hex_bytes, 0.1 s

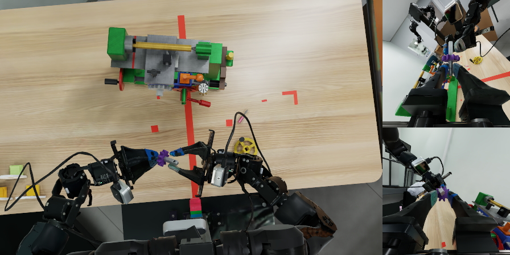R -46 1182 22, -95 -31 9, 19 -30 94, 21. L -85 1195 30, 96 5 29, 15 75 -64, 9. Camera 1470, 0 100 8, 100 0 0

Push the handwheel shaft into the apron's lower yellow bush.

800800800800800800B738027F48077FF80B80CFFF
